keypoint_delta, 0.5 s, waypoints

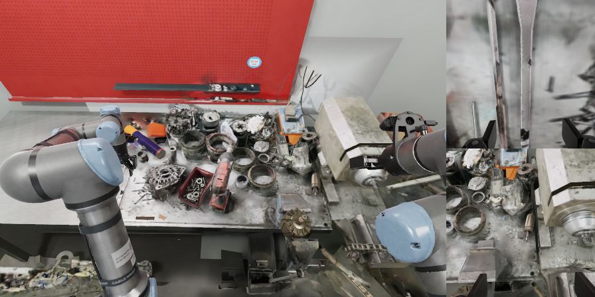R 410 518 406, 3 86 51, 100 -1 -4, 87. L -450 900 647, -1 94 -35, 100 0 -2, 70. Camera 959, 1 74 67, 100 -1 0

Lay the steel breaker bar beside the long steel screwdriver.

R500500500495500500504500500 L482431475508506523499508521
